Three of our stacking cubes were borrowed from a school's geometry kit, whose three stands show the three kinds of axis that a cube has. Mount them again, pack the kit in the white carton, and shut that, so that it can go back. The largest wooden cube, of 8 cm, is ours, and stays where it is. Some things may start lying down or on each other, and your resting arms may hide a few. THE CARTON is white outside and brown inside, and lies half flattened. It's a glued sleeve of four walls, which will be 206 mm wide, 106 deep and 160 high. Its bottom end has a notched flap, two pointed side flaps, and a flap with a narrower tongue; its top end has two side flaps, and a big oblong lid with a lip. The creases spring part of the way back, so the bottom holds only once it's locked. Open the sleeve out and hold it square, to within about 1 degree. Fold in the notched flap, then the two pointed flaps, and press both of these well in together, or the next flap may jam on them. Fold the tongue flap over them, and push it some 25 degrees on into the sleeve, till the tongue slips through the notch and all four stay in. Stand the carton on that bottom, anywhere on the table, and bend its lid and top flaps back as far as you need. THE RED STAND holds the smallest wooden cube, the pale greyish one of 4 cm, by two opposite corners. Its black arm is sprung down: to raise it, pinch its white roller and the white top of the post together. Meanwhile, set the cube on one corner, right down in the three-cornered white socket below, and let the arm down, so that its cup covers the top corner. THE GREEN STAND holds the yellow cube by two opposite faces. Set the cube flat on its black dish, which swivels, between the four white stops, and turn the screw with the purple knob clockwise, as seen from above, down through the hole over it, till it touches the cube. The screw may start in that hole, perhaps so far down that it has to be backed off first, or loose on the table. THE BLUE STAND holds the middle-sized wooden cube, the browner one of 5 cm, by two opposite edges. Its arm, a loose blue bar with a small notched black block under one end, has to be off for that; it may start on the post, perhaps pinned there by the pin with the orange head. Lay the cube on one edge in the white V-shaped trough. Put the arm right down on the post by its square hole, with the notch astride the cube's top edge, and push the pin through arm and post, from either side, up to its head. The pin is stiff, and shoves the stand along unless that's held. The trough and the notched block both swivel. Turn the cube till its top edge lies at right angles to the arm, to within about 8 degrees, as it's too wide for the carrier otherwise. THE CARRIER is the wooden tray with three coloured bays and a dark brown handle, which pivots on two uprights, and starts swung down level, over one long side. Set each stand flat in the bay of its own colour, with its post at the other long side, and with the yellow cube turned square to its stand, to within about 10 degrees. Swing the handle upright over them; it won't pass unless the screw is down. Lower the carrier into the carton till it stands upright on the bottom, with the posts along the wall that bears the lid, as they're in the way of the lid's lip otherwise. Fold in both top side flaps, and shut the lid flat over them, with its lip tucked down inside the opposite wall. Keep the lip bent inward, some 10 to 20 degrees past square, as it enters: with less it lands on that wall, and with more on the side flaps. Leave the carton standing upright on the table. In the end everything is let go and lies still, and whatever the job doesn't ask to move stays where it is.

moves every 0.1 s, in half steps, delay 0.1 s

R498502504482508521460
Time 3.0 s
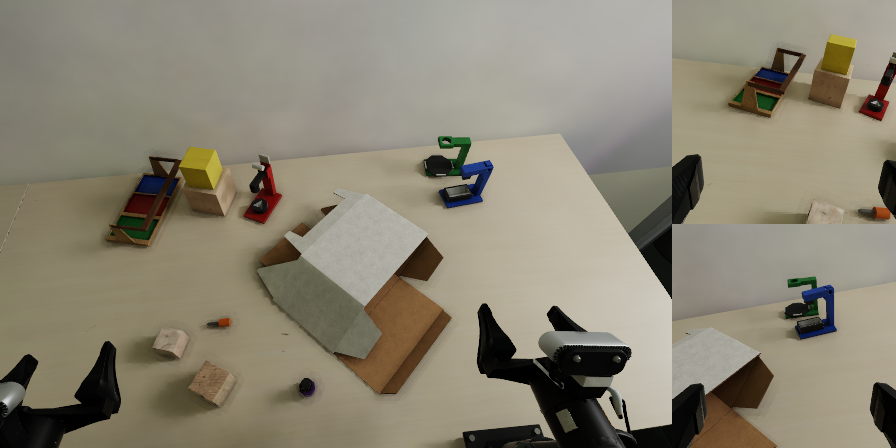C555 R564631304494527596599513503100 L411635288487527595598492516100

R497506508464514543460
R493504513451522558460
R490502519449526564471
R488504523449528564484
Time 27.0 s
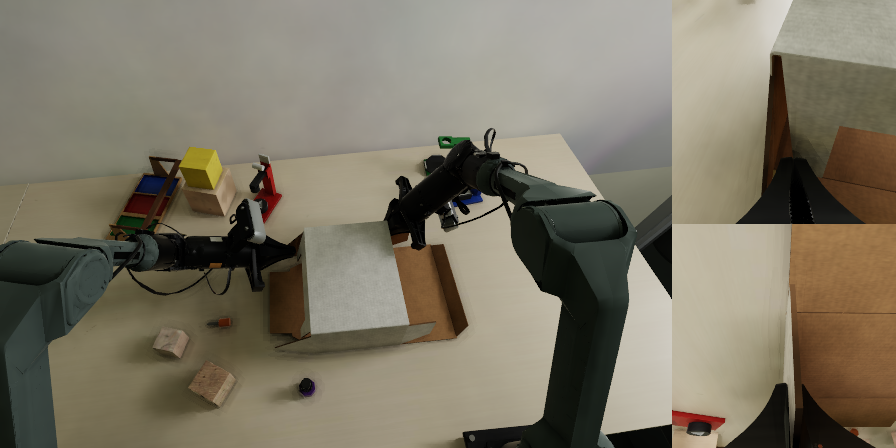C555 R523669358445583495512501401002 L476671349586544527530501405000

R504500500 L460512479
R504500500 L468514479
L472514480498502502500
L474516478
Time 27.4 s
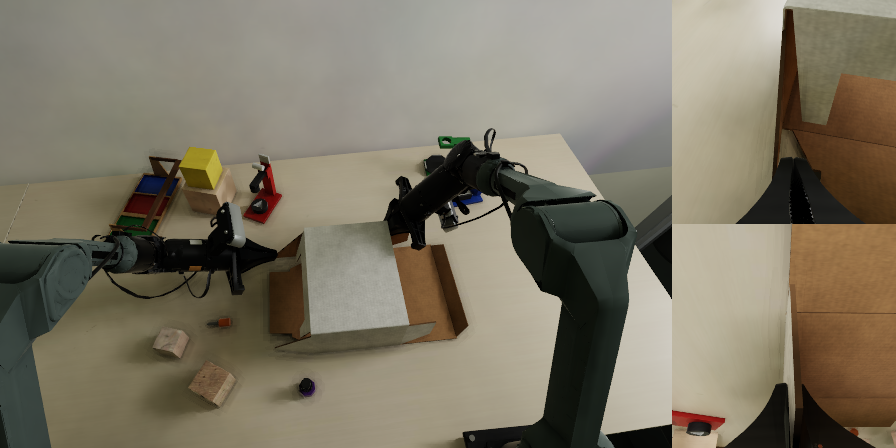C555 R523669358445583494512501401002 L467672347585545527530501405000

L473516482
L479514482
L483514483
L486514481496502502500
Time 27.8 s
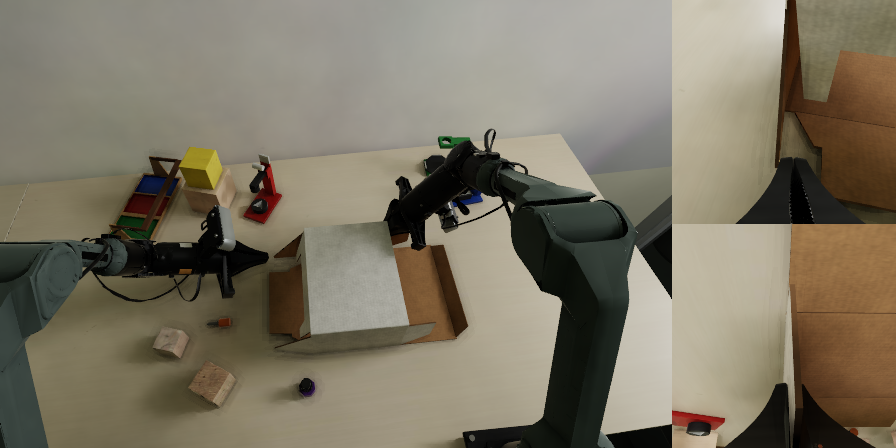C555 R523669357445583494512501401002 L463673347585545528531502405000

L486516481
L485516483
L489514483
L495512484
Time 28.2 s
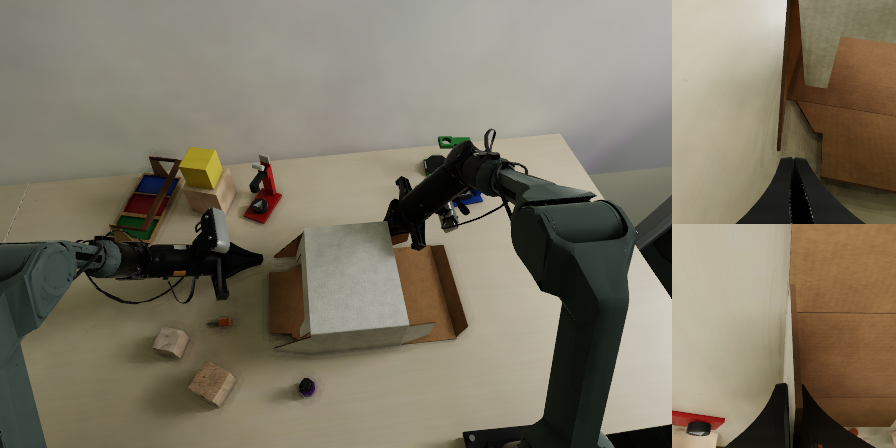C555 R523669357445583494512501401002 L461674346584545529531502405000

L501512484
L503512484
L503512484
L503512484
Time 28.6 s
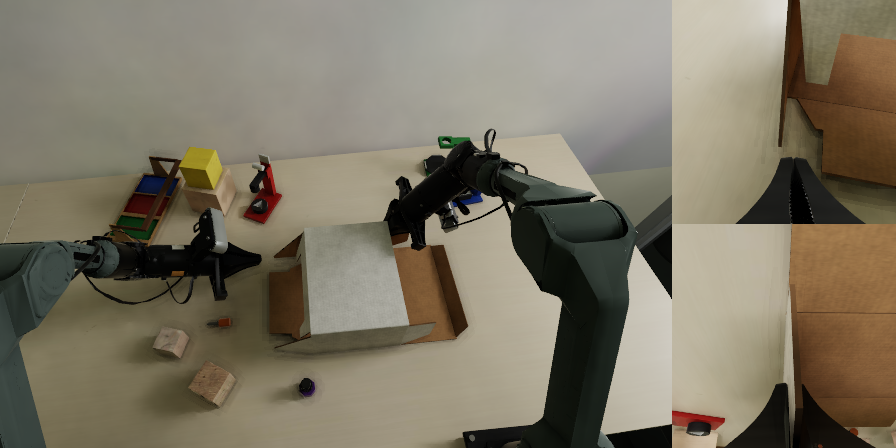C555 R523669357445583494512501401002 L460674346584546528531502405000

L503510488
L503508492
L500506494
L500504496
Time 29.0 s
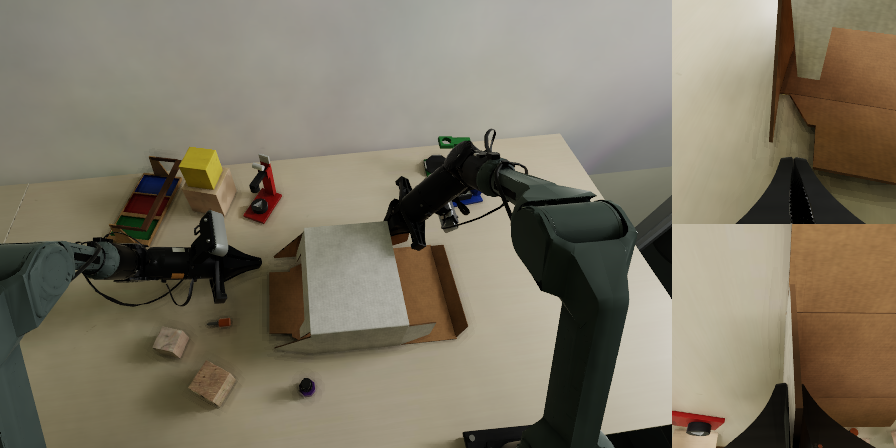C555 R523669357445583494512501401002 L460675344585546527530501405000

hold
hold
hold
L494502522500496500540
L486502543500494500540
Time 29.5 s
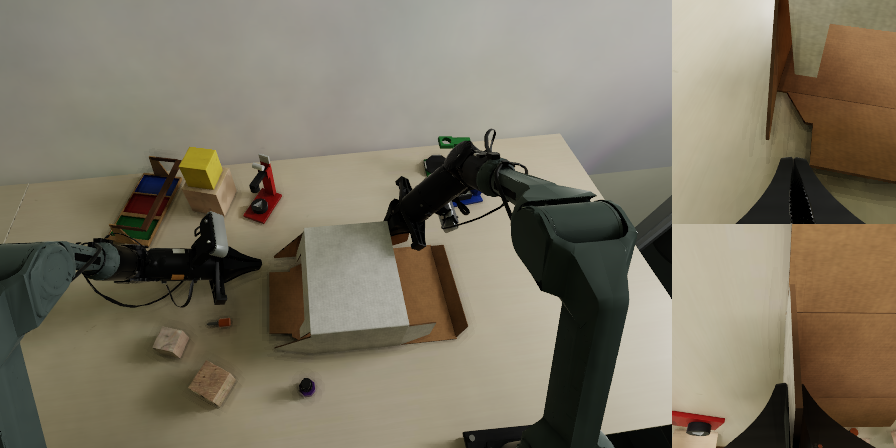C555 R523669357445583494512501401002 L460675344585546527530500405011

L489500539500496500540
L490496527500496500529
L525500516500502500515
L555504515500508500505
